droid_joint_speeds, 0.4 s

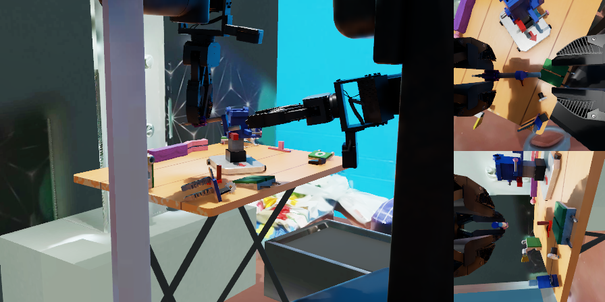R joints -13 -35 96 -112 166 7 57, 211 94 141, 80 56 -21, -57 82 -1, 34. L joints -42 55 -69 -131 -42 15 -91, 311 162 139, 5 3 -100, -57 82 0, 20. Camera -696 858 311, 78 -60 -20, -61 -79 0

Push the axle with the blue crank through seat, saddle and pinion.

[-0.05, 0.08, -0.04, 0.17, -0.06, 0.10, -0.10, 0.70, 0.00, 0.00, 0.00, 0.00, 0.00, 0.00, 0.00, 1.00]
